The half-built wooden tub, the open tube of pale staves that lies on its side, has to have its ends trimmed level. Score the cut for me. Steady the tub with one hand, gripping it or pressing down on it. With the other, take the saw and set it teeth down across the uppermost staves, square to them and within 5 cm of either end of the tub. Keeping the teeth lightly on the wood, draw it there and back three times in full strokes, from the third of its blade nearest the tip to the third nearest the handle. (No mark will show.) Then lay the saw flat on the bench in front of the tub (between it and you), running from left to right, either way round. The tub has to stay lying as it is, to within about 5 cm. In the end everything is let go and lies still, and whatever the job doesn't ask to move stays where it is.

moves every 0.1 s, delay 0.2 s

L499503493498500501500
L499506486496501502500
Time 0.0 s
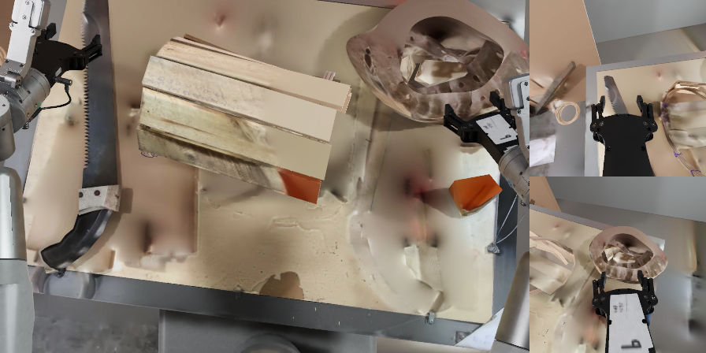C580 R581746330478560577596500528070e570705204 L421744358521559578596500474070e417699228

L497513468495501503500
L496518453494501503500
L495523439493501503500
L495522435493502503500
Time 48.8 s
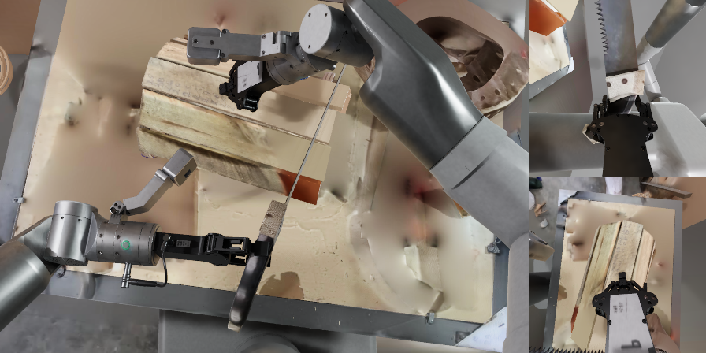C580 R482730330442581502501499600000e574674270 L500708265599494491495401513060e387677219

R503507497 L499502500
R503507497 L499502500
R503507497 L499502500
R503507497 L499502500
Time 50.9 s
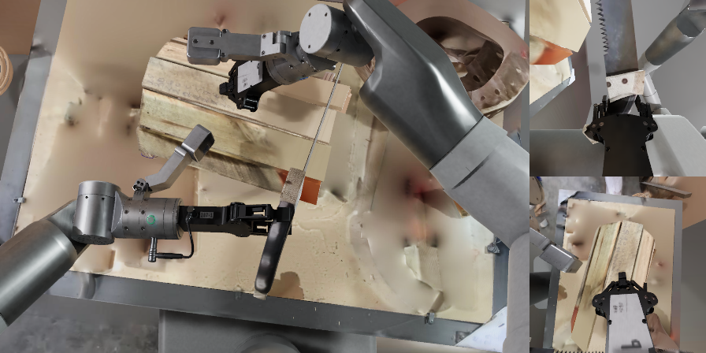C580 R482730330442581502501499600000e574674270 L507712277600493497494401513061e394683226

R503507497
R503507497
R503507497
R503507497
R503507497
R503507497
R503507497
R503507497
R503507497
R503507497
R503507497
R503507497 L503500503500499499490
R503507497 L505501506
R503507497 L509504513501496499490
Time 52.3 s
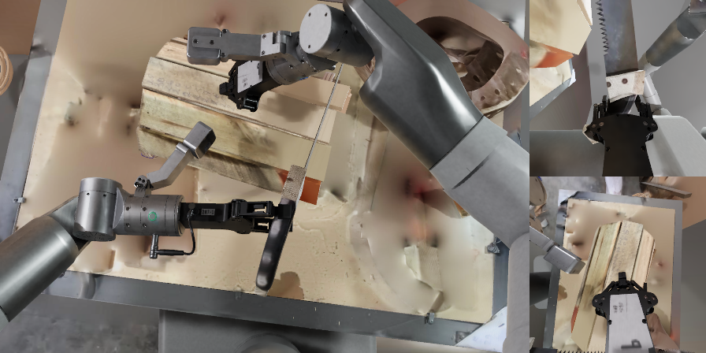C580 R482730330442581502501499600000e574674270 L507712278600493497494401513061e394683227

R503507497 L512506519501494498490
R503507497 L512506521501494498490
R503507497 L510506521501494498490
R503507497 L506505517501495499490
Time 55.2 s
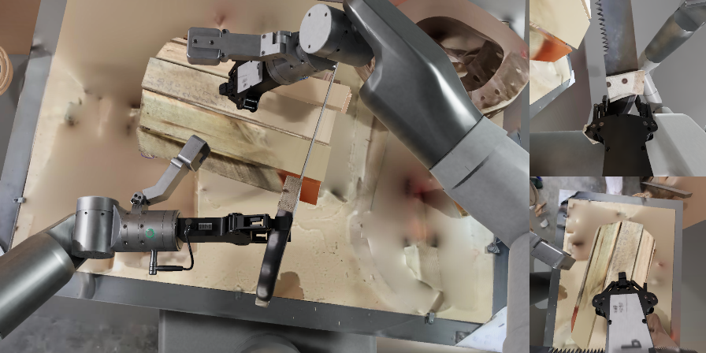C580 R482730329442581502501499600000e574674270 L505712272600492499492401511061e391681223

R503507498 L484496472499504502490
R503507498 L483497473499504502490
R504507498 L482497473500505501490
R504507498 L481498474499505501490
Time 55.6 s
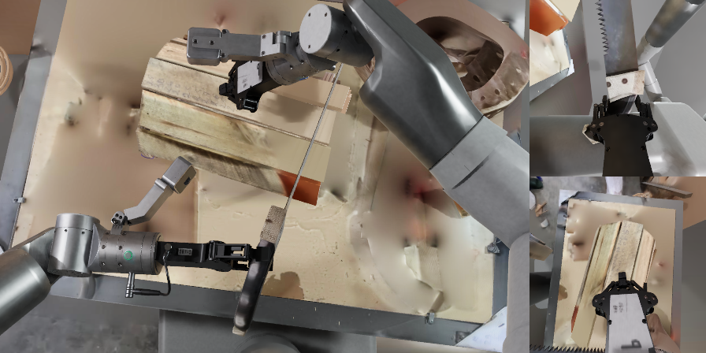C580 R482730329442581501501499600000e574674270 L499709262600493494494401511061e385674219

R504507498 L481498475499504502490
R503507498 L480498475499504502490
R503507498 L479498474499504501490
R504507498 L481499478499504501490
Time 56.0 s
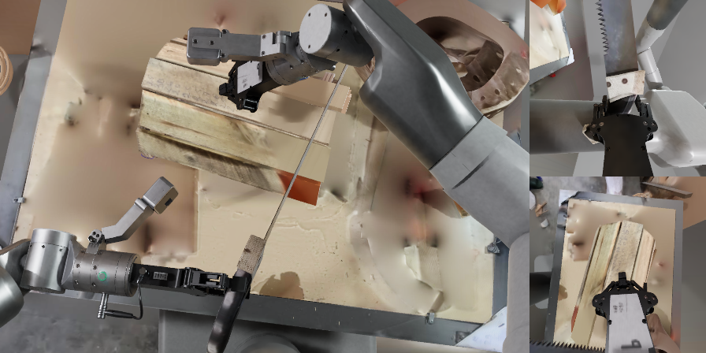C580 R482730329442581501501499600000e574674270 L491707253599494488496401511061e380666217

R504507498 L484499481499504501490
R504507498 L489499487
R504507498 L493500491
R504507498 L497501495
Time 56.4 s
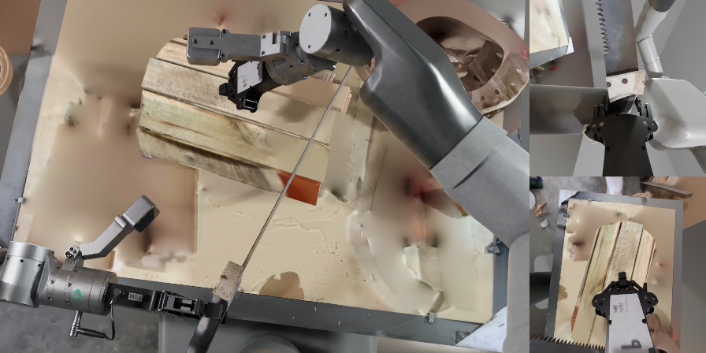C580 R482730329442581501501499600000e574674270 L484706245598495483497401511061e377659215

R503507498 L499501497
R503507498 L500502498
R504507498 L500502498
R504507498 L499502498
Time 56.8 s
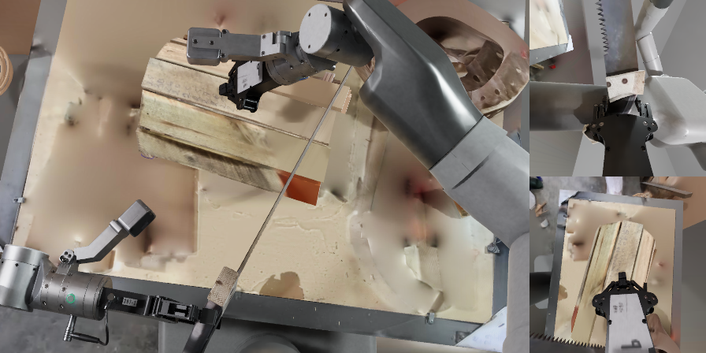C580 R482730329442581501501499600000e574674270 L483706244598495482497401511061e376657215

R504507498 L499502498
R504507498 L500502498
R504507498 L500502499
R503507498 L499502499
R504507498 L499502499
R504507498 L500502499
R504507498
R504507498
R504507498 L500501500501500500490
R503507498 L501501502503500499490
R503507498 L505501507
R504507498 L509500513
R504507498 L513500520501498498490
R503507497 L515500524501497498490
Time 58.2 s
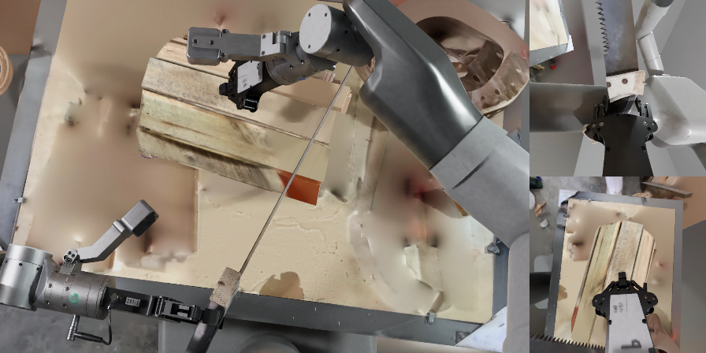C580 R482730329442581502501499600000e574674270 L484707245598495482496401510061e377659215

R503507497 L517500527500497499490
R503507497 L518500528500497500490
R503507497 L518502529500496500490
R503507497 L518502529500495499490
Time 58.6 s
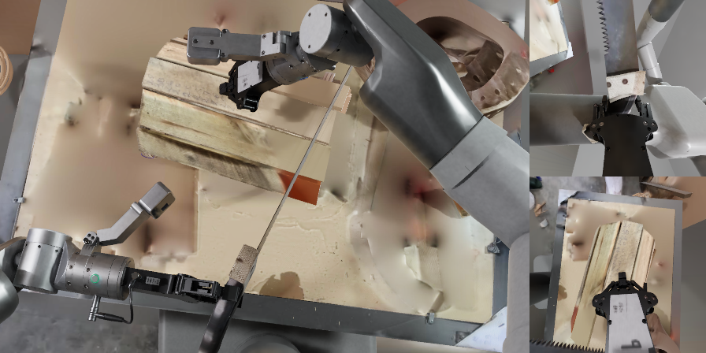C580 R482730330442581502501499600000e574674270 L491708252599493484495401512061e381667217

R503507497 L518504529501495499490
R503507497 L518505529501495499490
R503507497 L518504529501495499490
R503507497 L517503529501494499490
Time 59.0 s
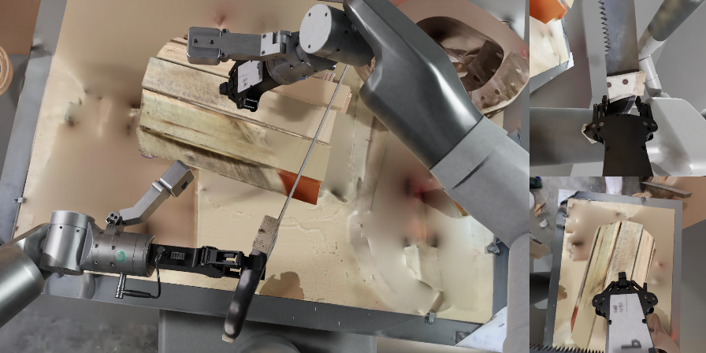C580 R482730330442581502501498600000e574674270 L498710262599493490494401514062e386675220

R503507497 L516503530502494499490
R503507497 L516503530502494499490
R503507497 L516503532501494499490
R503507497 L515502532501493498490
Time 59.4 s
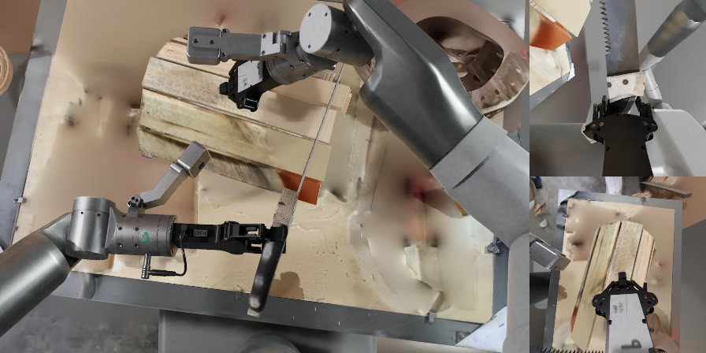C580 R482730330442581502501498600000e574674270 L505713271600492496493401513062e392681224

R503507496 L512502531502493498490
R503507496 L511502530501494499490
R503507496 L508501526501495499490
R503507496 L505500521502495500490
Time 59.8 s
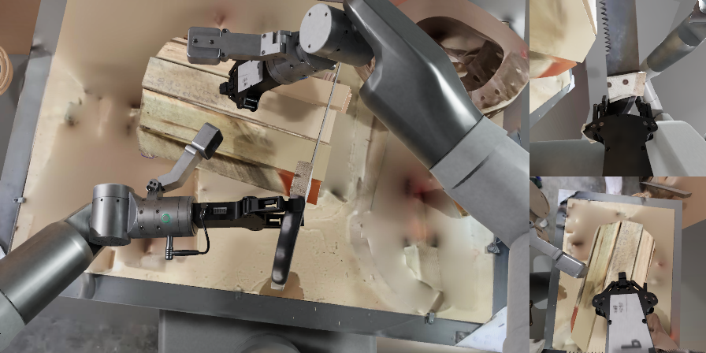C580 R482730330442581502501498600000e574674270 L511715281600491503491401513062e398687227

R503507496 L502499516502496500490
R503507496 L500499513501497500490
R503507496 L499498510
R503507496 L499498508
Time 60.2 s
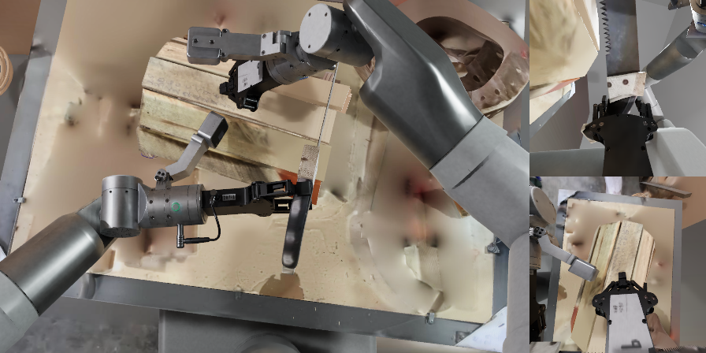C580 R482730330442581502501498600000e574674270 L514716286599491506490401513062e401689229

R503507496 L499498507
R503507496 L499498507
R503507496 L499497507
R503507496 L499497506
R503507496 L499497505
R503507496 L499497503
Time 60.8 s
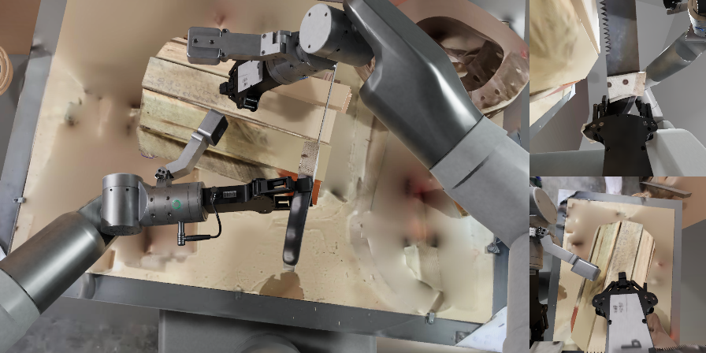C580 R482730330442581502501498600000e574674270 L514716287599491507490401513062e401689229

R503507496 L499497502
R503507496 L500497502
R503507497 L500497501
R503507497 L500497500
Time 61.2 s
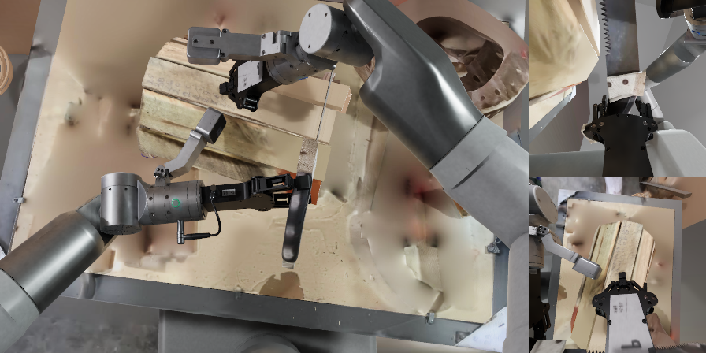C580 R482730330442581502501498600000e574674270 L513716288599492508491401512062e401689229

R503507496 L501498500
R503507496 L501498500
R503507497
R503507497
R503507497 L499499497
R503507497 L497499493
R503507497 L494499486499502501490
R503507497 L491499480499503502490
R503507497 L489498475499504502490
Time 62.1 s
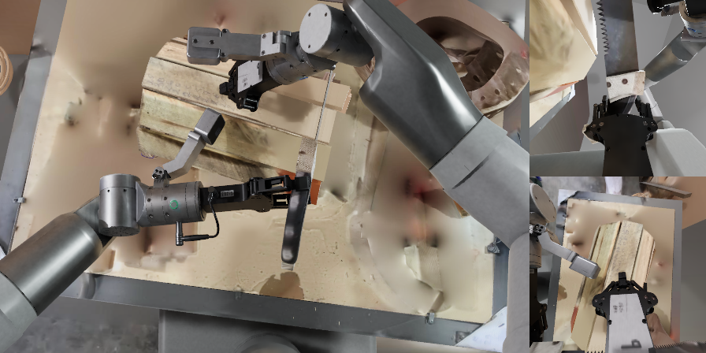C580 R482730330442581502501498600000e574674270 L513715287599491508490401512061e400688228

R503507497 L488498472499504501490
R503507497 L487498470499505501490
R503507497 L486498470499505502490
R503507497 L485498471499504502490
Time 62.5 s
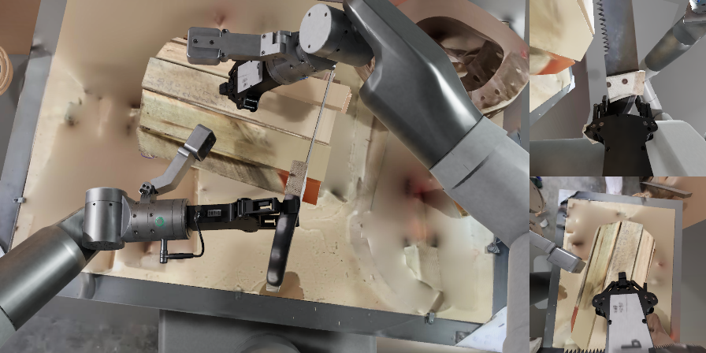C580 R482730329442581502501499600000e574674270 L508713278600492503491401513061e394684225

R503507497 L485498471499504502490
R503507497 L484499471499505502490
R503507498 L483499471499505502490
R504507498 L482499472499505502490
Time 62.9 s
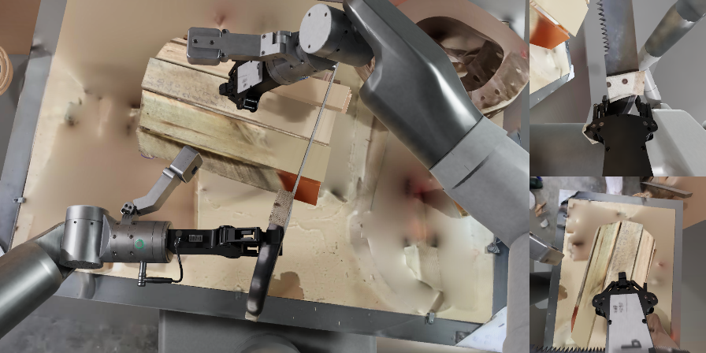C580 R482730329442581501501499600000e574674270 L502710268600493498493401513061e388677221

R504507498 L482499472499505503490
R503507498 L481500473499504503490
R503507498 L480501472499504502490
R504507498 L479501473499505502490
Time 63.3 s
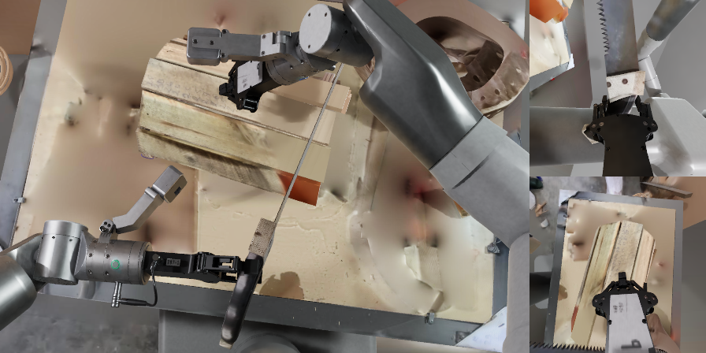C580 R482730329442581501501499600000e574674270 L495708258599494492495401513061e382670218

R504507498 L478500474498505503490
R503507498 L480500477498504502490
R503507498 L483501478499504502490
R504507498 L489502484499503502490
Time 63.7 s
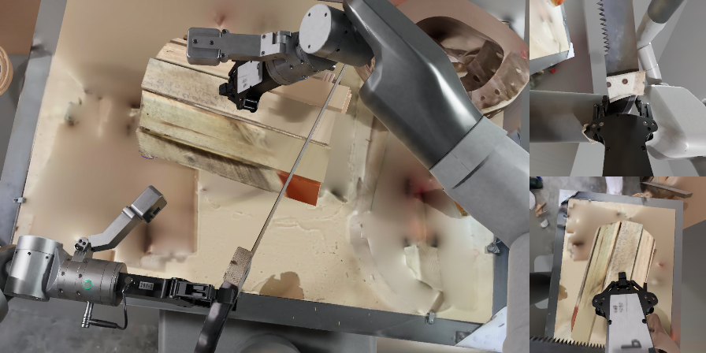C580 R482730329442581501501499600000e574674270 L487706249599495486497401513061e378661215

R504507498 L492502489
R504507498 L496503493
R503507498 L498504495
R504507498 L499504496
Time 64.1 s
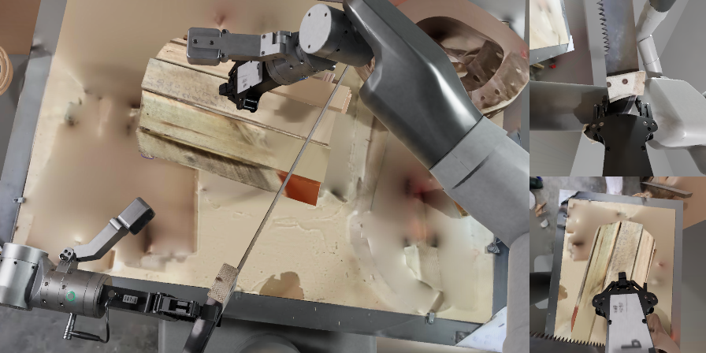C580 R482730329442581501501499600000e574674270 L483705245598496483498401513061e376656215

R504507498 L499504496
R503507498 L499504496
R503507498 L499504497
R504507498 L499504497
R504507498 L499504498
R504507498 L499503498
R504507498 L499503498
R503507498 L499503498
R503507498 L499503498
R504507498 L499503499
R504507498 L499502499
R503507498 L499502499
R504507498 L499502499
R504507498 L499502499
R503507498 L499502499
R503507498 L499502499
R504507498 L499502499
R504507498 L499502499
R503507498 L499502499
R504507498 L500502500501500499490
R504507498 L501502502503500498490
R504507498 L505501508503499498490
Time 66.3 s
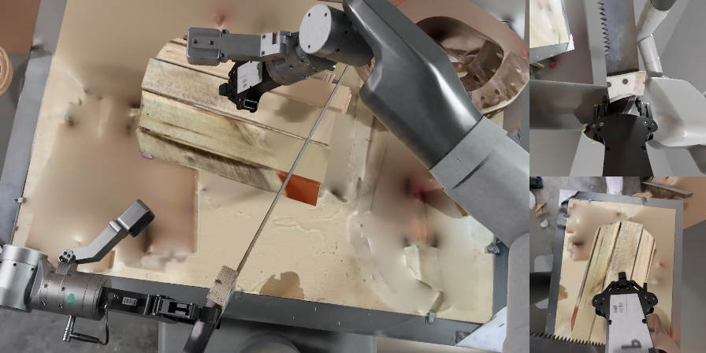C580 R482730329442581501501499600000e574674270 L483705244598496483498401513061e376656214

R503507498 L509499514
R503507497 L513499521
R503507497 L515499526501497499490
R503507497 L518499529500496498490
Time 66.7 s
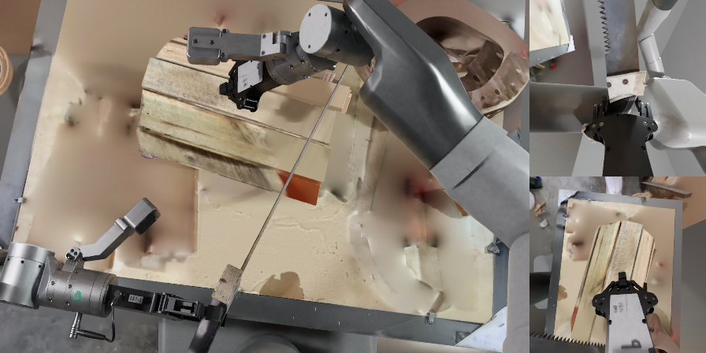C580 R482730330442581502501499600000e574674270 L485707246598496482498401512062e378660215

R503507497 L519499530500496498490
R503507496 L519501531500495499490
R503507496 L519501531501495499490
R503507496 L519502531501495498490
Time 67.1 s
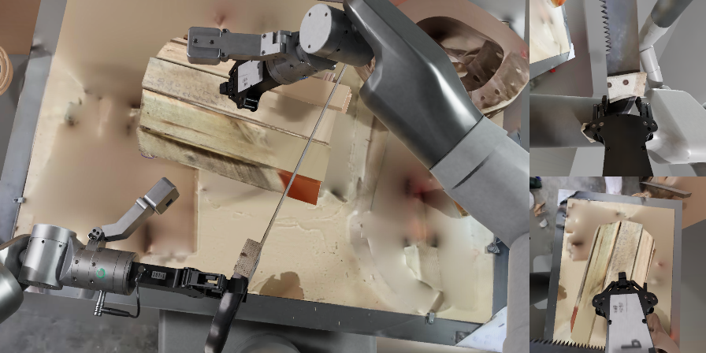C580 R482730330442581502501498600000e574674270 L492709254599495486497401514063e382668218

R503507496 L518502531501495498490
R503507496 L518502531502494498490
R503507496 L518502531502494498490
R503507496 L517501533502494498490
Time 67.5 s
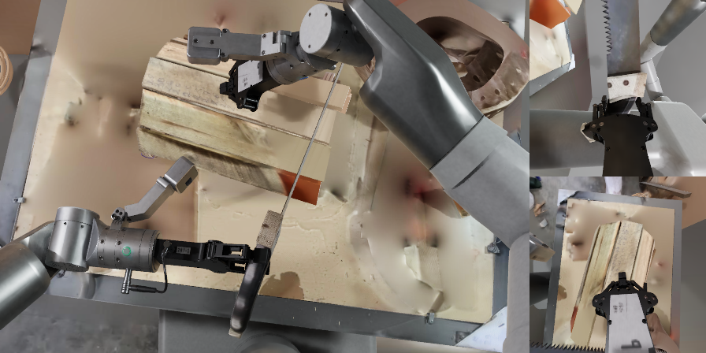C580 R482730330442581502501498600000e574674270 L500711264599494491496401515063e387676221

R503507496 L517501534502493498490
R503507496 L516500534502493498490
R503507496 L515500533502493497490
R503507496 L513500533502493498490
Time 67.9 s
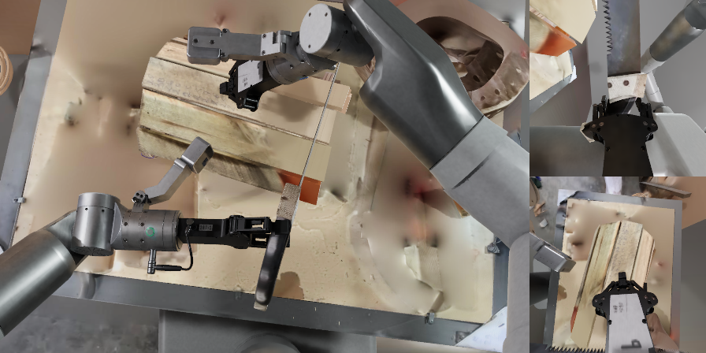C580 R482730330442581502501498600000e574674270 L507714274600494497494401514064e393683224

R503507496 L512499532502493498490
R503507496 L508498528502494498490
R503507496 L505498524502495498490
R503507496 L503497519502496499490
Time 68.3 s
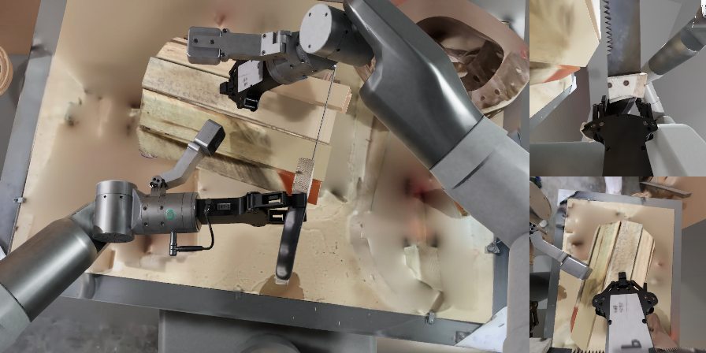C580 R482730330442581502501498600000e574674270 L512716282600492504492401513064e399688227

R503507496 L501496515502496499490
R503507496 L500495512502497499490
R503507496 L499495510501497499490
R503507496 L499495510501497499490
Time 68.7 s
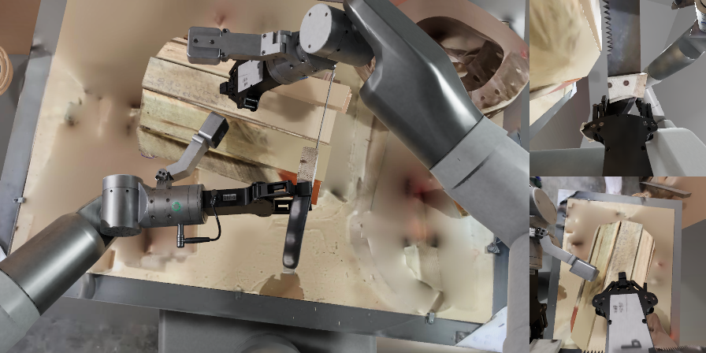C580 R482730330442581502501498600000e574674270 L514717286600492506491401513064e401689229

R503507496 L499495509502497499490
R503507496 L499495509502497499490
R503507496 L500494506
R503507496 L500494504
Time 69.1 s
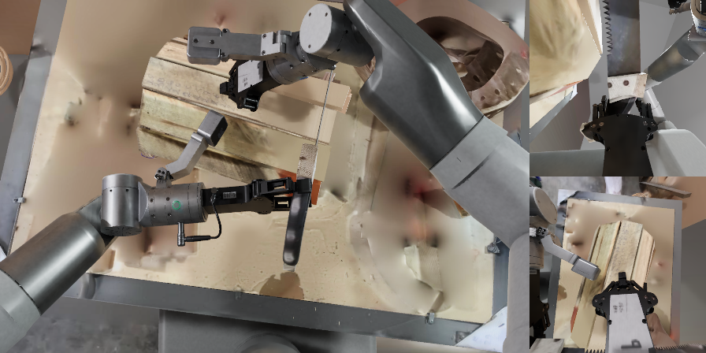C580 R482730330442581502501498600000e574674270 L514717287599492507491401512064e401689229

R503507496 L501494502
R503507496 L501495502
R503507496 L501496501
R503507496 L501497500
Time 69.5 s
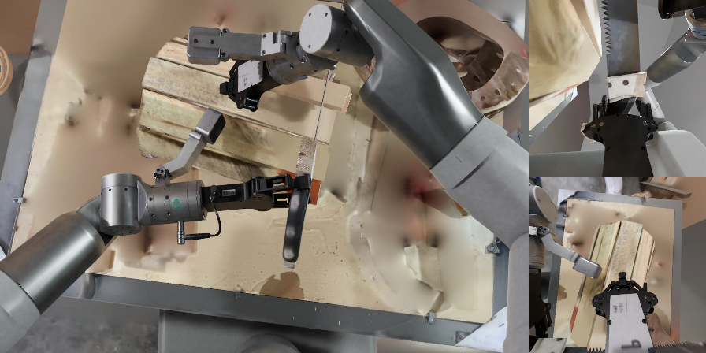C580 R482730330442581502501498600000e574674270 L513717288599492509491401512063e401689229

R503507496 L500498500
R503507496
R503507496
R503507496
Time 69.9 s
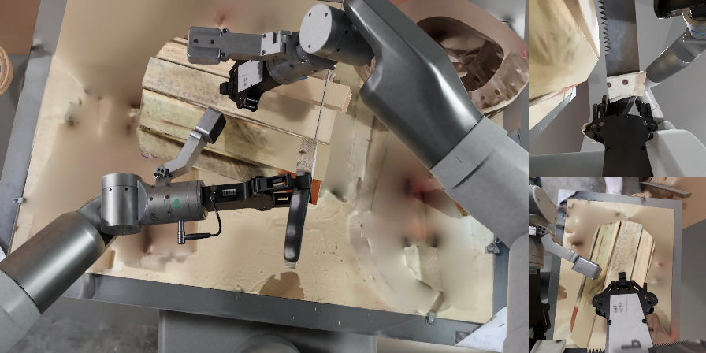C580 R482730330442581502501498600000e574674270 L514716288599491509490401511062e401689229

R503507496
R503507496 L499499497499501500490
R503507496 L497499494
R503507496 L494500486499502502490
R503507496 L492499480499503502490
R503507496 L490498475500504501490
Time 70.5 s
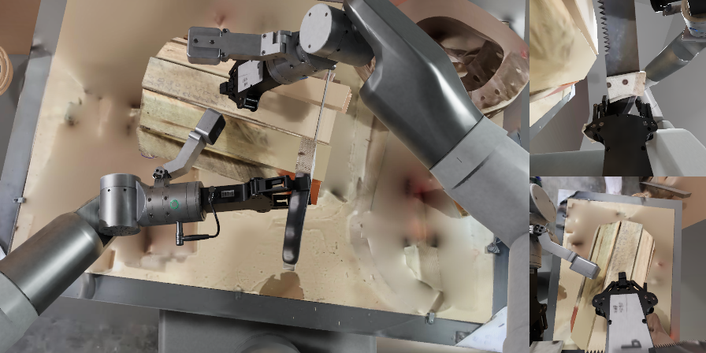C580 R482730330442581502501498600000e574674270 L513715287599491508490401512062e400688228

R503507496 L488497472500505501490
R503507496 L487497471499505502490
R503507497 L487497472499505502490
R503507497 L486497472499505502490
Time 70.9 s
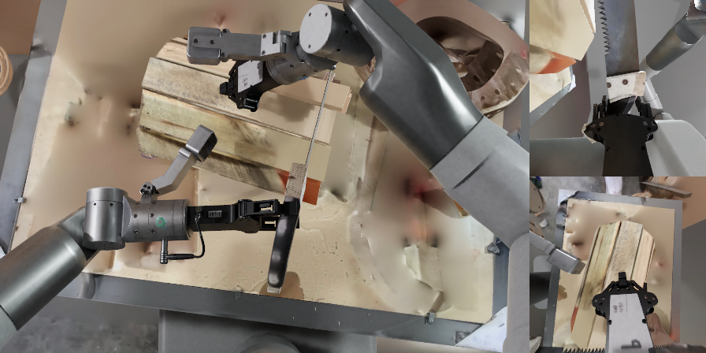C580 R482730330442581502501498600000e574674270 L508714278600492502492401512061e395684225

R503507497 L485497472499505502490
R503507497 L484497472499505502490
R503507497 L483498472499504502490
R503507497 L483498472500504502490
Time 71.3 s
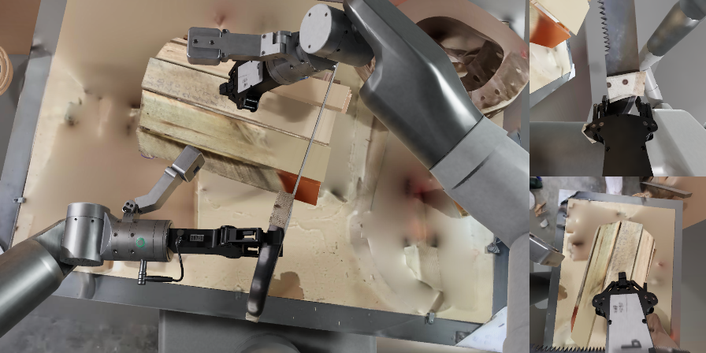C580 R482730329442581502501499600000e574674270 L503711267600494496495401513062e388678221

R503507498 L482498473500505502490
R503507498 L481498474499505502490
R503507498 L480499474499505502490
R503507498 L479499474499505502490
